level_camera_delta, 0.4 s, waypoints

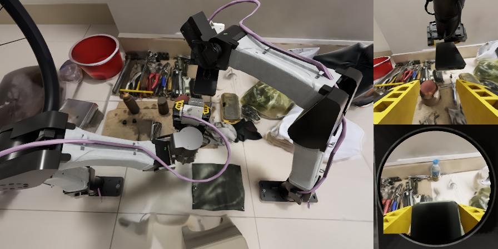R 85 374 477, 17 60 78, 98 -1 -21, 81. L 15 407 281, 14 5 99, 99 6 -15, 63. Camera 613, -1 89 46, 100 1 0

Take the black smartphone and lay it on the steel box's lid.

R500500500500500500459 L521496496503506495501
